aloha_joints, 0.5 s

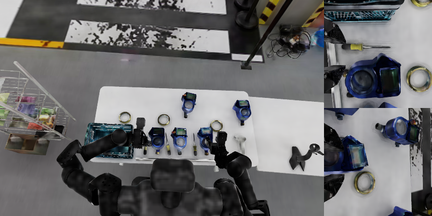R joints 25 -36 -13 -139 -72 59 -44, 361 -296 180, 64 -2 -77, -4 -100 0, 43. L joints -45 57 -66 -122 137 31 74, 318 138 162, 11 -13 -99, -5 -99 12, 41. Camera 18 45 1450, 40 -1 -92, 3 -100 2
[-0.790, 0.991, -1.158, -2.122, 2.386, 0.540, 1.300, 0.43, 0.435, -0.621, -0.230, -2.429, -1.263, 1.036, -0.762, 0.44]

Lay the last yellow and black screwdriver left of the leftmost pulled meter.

[-0.823, 1.062, -1.109, -2.132, 2.419, 0.580, 1.259, 0.44, 0.435, -0.621, -0.230, -2.429, -1.263, 1.036, -0.762, 0.45]
